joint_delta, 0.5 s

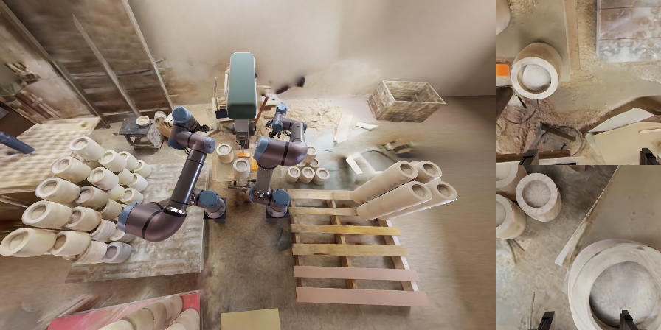R joints 74 -80 105 -114 -90 -46, 542 -251 486, 0 0 -100, -50 87 0, 60. L joints 73 -125 111 -103 -80 -14, 382 298 750, 48 2 -88, -1 100 2, 88. Camera -340 -8 1534, 51 -1 -86, -1 -100 0

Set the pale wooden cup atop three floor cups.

R498504503493500498499
